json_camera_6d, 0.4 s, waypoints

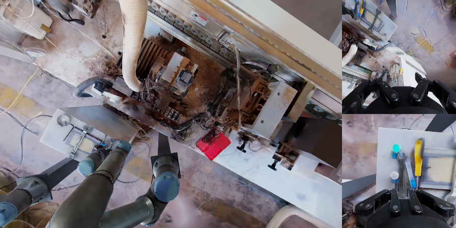R -422 228 1052, -7 -8 99, -89 -44 -10, 26. L -868 104 446, -15 -53 84, -99 15 -8, 88. Camera 1280, 7 8 -99
{"right": {"position": [-0.422, 0.228, 1.052], "rotation": [-0.445, 0.894, 0.046, -0.893, -0.439, -0.097], "gripper": 0.026}, "left": {"position": [-0.868, 0.104, 0.446], "rotation": [0.082, 0.836, 0.543, -0.985, 0.150, -0.082], "gripper": 0.088}}

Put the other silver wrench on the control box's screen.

{"right": {"position": [-0.423, 0.226, 1.072], "rotation": [-0.446, 0.894, 0.046, -0.893, -0.440, -0.097], "gripper": 0.026}, "left": {"position": [-0.868, 0.104, 0.446], "rotation": [0.082, 0.836, 0.543, -0.985, 0.150, -0.082], "gripper": 0.088}}
